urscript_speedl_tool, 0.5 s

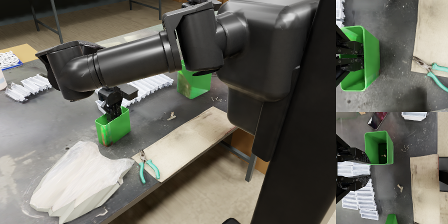R 86 439 1157, -13 99 1, -75 -9 -65, 30. L -211 668 860, 0 100 1, -64 0 -77, 7. Camera 740, 0 58 81, 100 0 0

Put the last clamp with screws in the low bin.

speedl(in_tool([0.000, 0.000, 0.000, 0.00, 0.00, 0.00]), a=5) # right
rq_move(179) # right
speedl(in_tool([0.000, 0.017, 0.048, 0.00, 0.00, 0.00]), a=5) # left
rq_move(255) # left
